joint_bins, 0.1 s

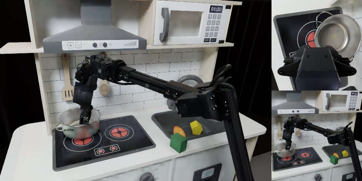R joints 29 23 -28 2 79 -50, 375 212 90, 21 16 -96, 96 -21 18, 32. Camera -100 287 356, 84 -40 -38, -42 -91 3

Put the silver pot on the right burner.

128 128 127 128 129 128 151
